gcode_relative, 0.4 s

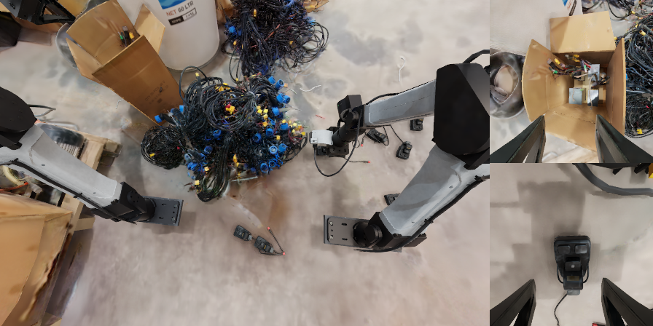R 300 -288 63, -3 0 -100, 100 -2 -3, 62. L 435 472 465, 52 -10 -85, -61 -74 -29, 49. Camera 49 -2 738, 23 7 -97, 10 -99 -4

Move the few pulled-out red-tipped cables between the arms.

T1 G91 G1 X-2.4 Y0.6 Z-20.3 A0.0 B0.0 C0.2 S62.6
T2 G91 G1 X0.0 Y0.0 Z0.0 A0.0 B0.0 C0.0 S49.9
